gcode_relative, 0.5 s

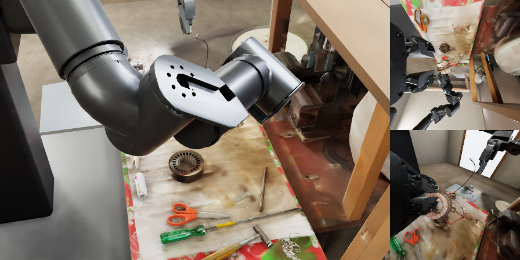R 251 -64 257, -27 72 -64, 52 -46 -72, 13. L 298 173 326, 1 -84 -54, 0 -54 84, 41. Camera 102 -855 923, 15 72 -68, 98 -20 0

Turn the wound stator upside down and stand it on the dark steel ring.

T1 G91 G1 X-20.9 Y4.1 Z-36.1 A-18.6 B-10.0 C14.4 S0.0
T2 G91 G1 X1.3 Y0.4 Z0.7 A0.1 B-0.1 C0.1 S41.6
